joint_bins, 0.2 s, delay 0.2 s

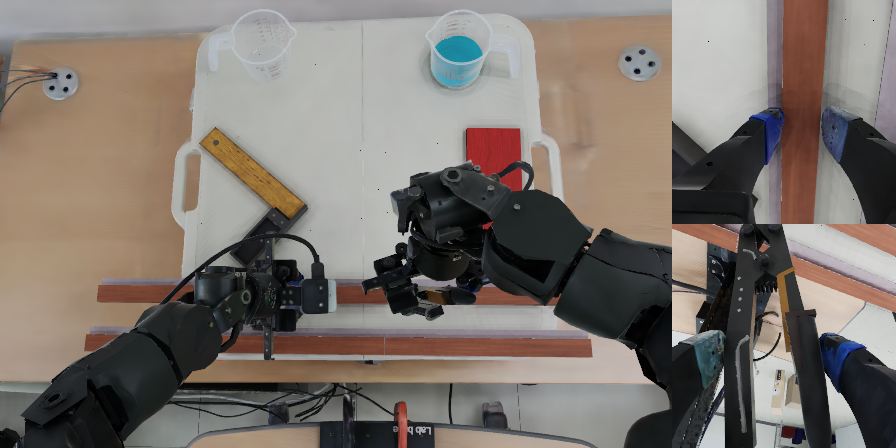R joints 66 24 -85 77 81 -34 -89, 245 -68 173, -28 0 -96, 32 -94 -9, 57. L joints -34 -30 73 55 -1 -33 8, 275 111 16, 16 -35 -92, -99 0 -17, 25. Camera 134 -7 887, 27 7 -96, 1 -100 -7

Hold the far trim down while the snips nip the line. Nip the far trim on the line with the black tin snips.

126 128 128 127 127 130 129 45 128 128 128 128 128 128 128 0
